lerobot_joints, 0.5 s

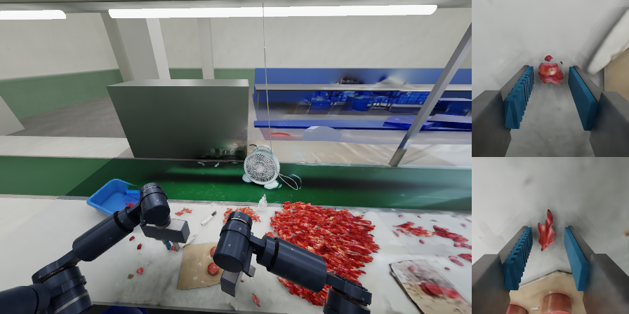R joints 143 -123 27 58 36 -106 7, 396 -11 14, 0 1 -100, -92 39 0, 29. L joints -125 -88 142 -93 -30 111 -48, 502 251 12, 0 -1 -100, -17 -99 1, 31. Torso joints 556. Base. Camera 143 -3 669, 85 0 -53, 0 -100 0
{"right_j1.pos": 143.0, "right_j2.pos": -122.8, "right_j3.pos": 27.0, "right_j4.pos": 58.2, "right_j5.pos": 35.9, "right_j6.pos": -106.4, "right_j7.pos": 7.0, "right_grip.pos": 31, "left_j1.pos": -124.6, "left_j2.pos": -87.9, "left_j3.pos": 141.8, "left_j4.pos": -92.8, "left_j5.pos": -30.2, "left_j6.pos": 111.2, "left_j7.pos": -47.9, "left_grip.pos": 33, "t1.pos": 555.7, "forward.pos": 0.0, "left.pos": 0.0, "turn_left.pos": 0.0}

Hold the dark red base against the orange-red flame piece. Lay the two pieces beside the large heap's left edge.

{"right_j1.pos": 143.0, "right_j2.pos": -122.8, "right_j3.pos": 27.0, "right_j4.pos": 58.2, "right_j5.pos": 35.9, "right_j6.pos": -106.4, "right_j7.pos": 7.0, "right_grip.pos": 20, "left_j1.pos": -124.6, "left_j2.pos": -87.9, "left_j3.pos": 141.8, "left_j4.pos": -92.7, "left_j5.pos": -30.1, "left_j6.pos": 111.2, "left_j7.pos": -47.8, "left_grip.pos": 23, "t1.pos": 555.7, "forward.pos": 0.0, "left.pos": 0.0, "turn_left.pos": 0.0}
